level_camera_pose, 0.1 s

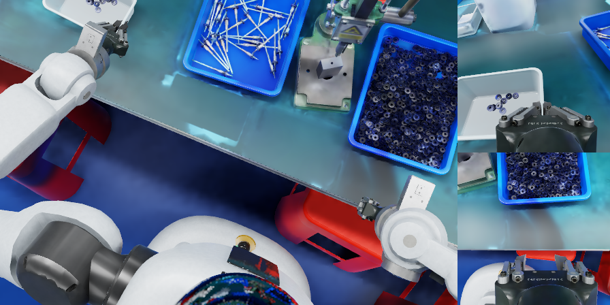R 300 1131 83, 9 97 22, 92 0 -38, 51. L -235 1201 510, 22 69 69, 87 17 -45, 3. Camera 1241, 0 99 17, 100 0 0
R575783271509597522592500462051 L441800378522569569587517455003

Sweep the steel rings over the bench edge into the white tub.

L441801378522569569587517455000
